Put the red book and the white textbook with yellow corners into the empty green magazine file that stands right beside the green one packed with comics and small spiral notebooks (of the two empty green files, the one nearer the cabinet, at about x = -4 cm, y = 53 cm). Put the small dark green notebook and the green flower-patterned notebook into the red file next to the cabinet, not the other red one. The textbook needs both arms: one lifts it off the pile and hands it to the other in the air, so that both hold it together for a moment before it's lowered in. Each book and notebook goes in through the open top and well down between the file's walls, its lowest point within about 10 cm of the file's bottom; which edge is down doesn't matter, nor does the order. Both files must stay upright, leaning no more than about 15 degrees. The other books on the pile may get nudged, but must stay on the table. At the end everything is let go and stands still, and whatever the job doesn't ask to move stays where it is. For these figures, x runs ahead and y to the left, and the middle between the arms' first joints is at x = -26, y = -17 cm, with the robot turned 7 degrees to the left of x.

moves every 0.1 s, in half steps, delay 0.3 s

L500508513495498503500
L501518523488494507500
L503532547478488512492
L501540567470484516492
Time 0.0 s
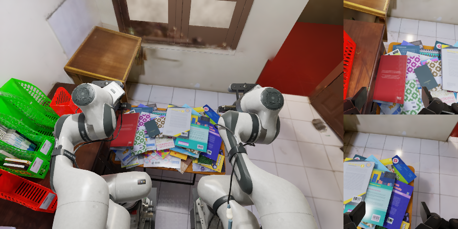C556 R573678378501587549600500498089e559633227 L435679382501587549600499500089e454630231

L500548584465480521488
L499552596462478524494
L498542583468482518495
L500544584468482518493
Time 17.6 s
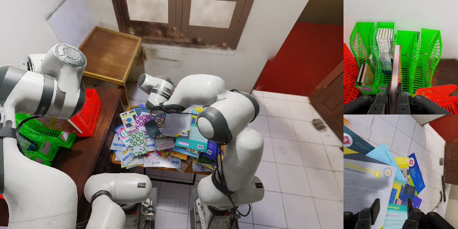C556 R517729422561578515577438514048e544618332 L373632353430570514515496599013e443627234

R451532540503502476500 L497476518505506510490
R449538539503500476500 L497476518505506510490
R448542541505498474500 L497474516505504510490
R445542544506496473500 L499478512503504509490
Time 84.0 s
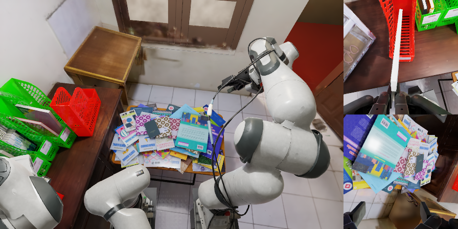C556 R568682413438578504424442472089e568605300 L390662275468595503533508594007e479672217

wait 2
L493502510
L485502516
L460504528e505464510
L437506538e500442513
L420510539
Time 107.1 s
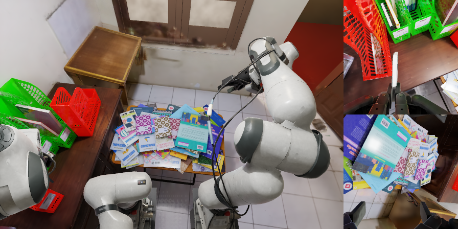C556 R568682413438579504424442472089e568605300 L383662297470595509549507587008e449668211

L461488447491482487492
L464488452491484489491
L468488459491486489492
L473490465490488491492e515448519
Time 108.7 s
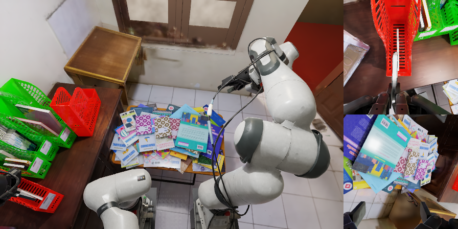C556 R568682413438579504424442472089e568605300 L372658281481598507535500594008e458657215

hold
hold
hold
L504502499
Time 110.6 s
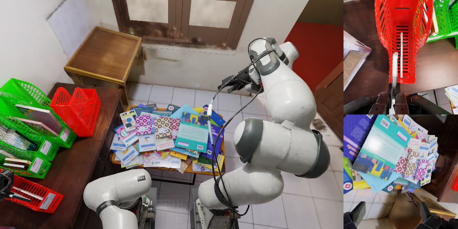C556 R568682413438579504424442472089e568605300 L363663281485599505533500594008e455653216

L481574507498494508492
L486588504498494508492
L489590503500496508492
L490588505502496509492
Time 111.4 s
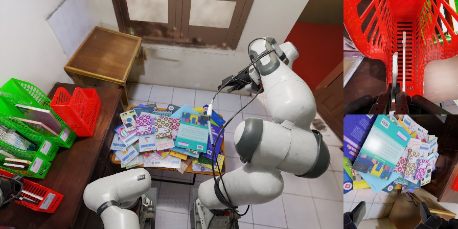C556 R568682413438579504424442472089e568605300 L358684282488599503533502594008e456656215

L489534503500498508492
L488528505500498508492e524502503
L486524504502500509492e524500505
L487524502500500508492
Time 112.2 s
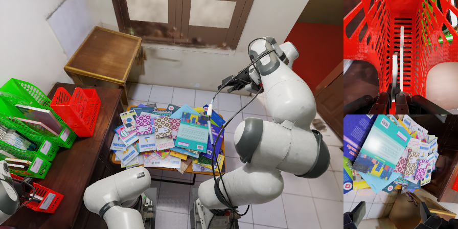C556 R568682413438579504424442472089e568605300 L359695283487599504532500595008e462658215

L486510498498500508492e515492506
L486506498498500508514
L487506496498500508512
L486506498496500505511
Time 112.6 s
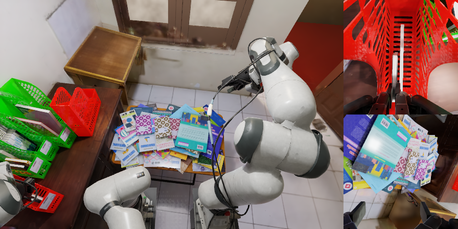C556 R568682413438579504424442472089e568605300 L359697283486599504531500595008e463659215

L490506497
L494506498
L496504499
hold
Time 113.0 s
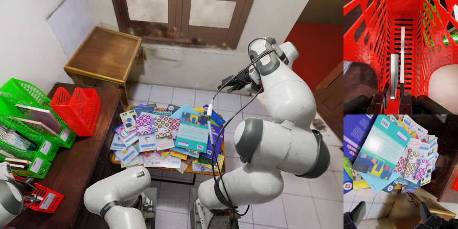C556 R568682413438579504424442472089e568605300 L358697283484599504531501595020e464659216

hold
hold
hold
hold
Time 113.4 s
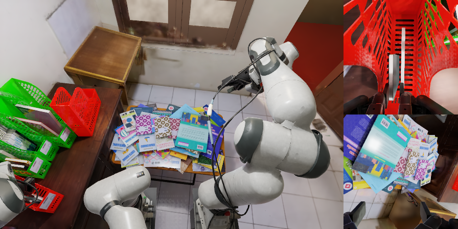C556 R568682413438579504424442472089e568605300 L357698283484599503531502595020e464657216

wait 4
L501484498
L502470499
L507444498
L511420499
L528398496501500498508
L540386493499500496508
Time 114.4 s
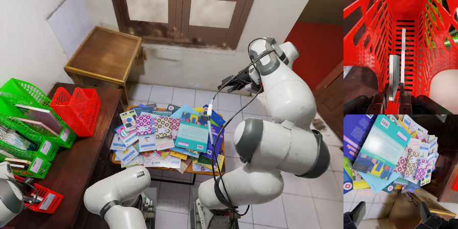C556 R568682413438579504424442472089e568605300 L357697283483598503531502595020e465657216

L551378490498502493517e511460520
L560376488498502493512e514456523
L548410491498502493509
L535446496498500493500
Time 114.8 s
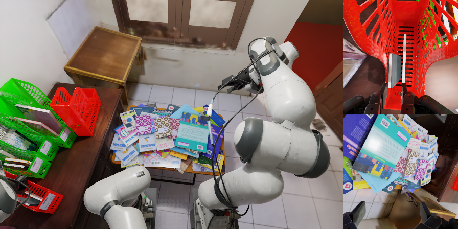C556 R568682413438579504424442472089e568605300 L359684282480598504530502595029e466655217

L523478500498500491500
L519492506498502491500
L519496506498502491500
L519494506498502491500
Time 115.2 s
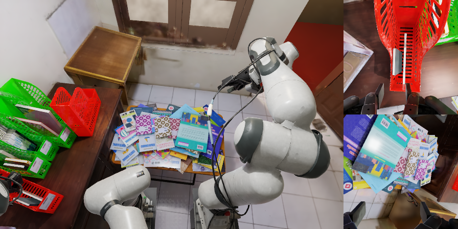C556 R568682413438579504424442472089e568605300 L363671280479598504530503595040e468652219

L515494506500502494500
L509492505
L503494503
L501496502
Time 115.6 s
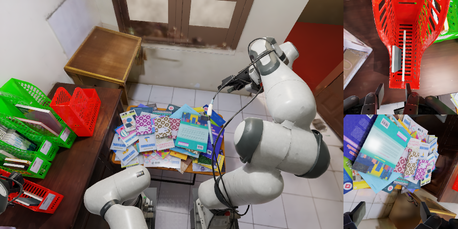C556 R568682413438579504424442472089e568605300 L364671280482598504531502595040e468651220

hold
hold
hold
hold
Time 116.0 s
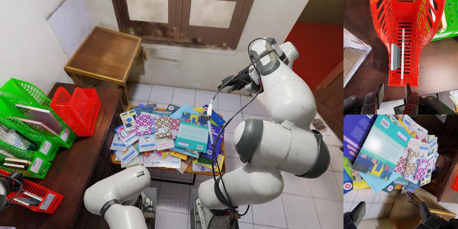C556 R568682413438579504424442472089e568605300 L365671280483599503531502595040e468650220

hold
hold
hold
hold
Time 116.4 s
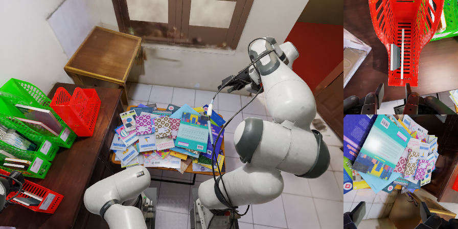C556 R568682413438579504424442472089e568605300 L365670280484599503532502595040e467650220

hold
hold
hold
hold
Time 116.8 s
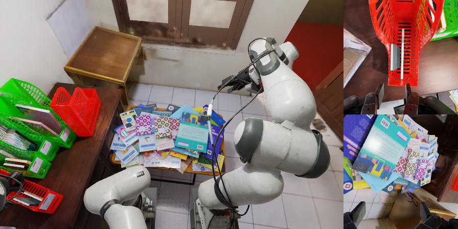C556 R568682413438579504424442472089e568605300 L365670280484599503532502595040e467650220

hold
hold
hold
hold
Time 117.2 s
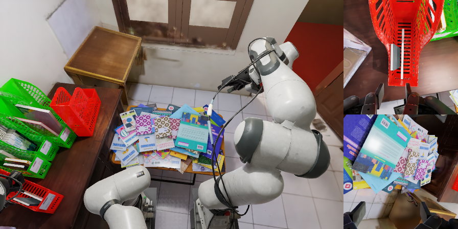C556 R568682413438579504424442472089e568605300 L365670280484599503532502595040e467650220

done
